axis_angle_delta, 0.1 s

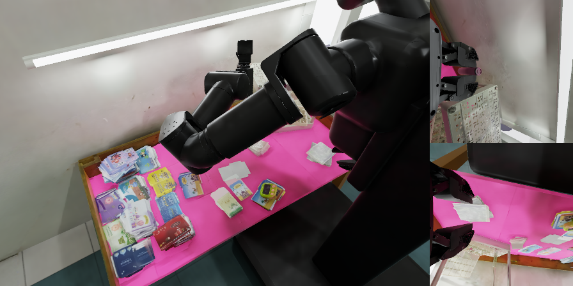R 97 -204 75, 72 20 -67, 64 17 75, 44. L 493 40 326, 77 -45 -45, -50 -87 0, 17. Camera -261 588 919, 59 -34 -73, -50 -86 0

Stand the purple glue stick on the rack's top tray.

right gripper: 4.5
left position: -0.6 -1.9 3.9; rotation: -0.29 -0.91 -0.31 0.8; gripper: 0.6
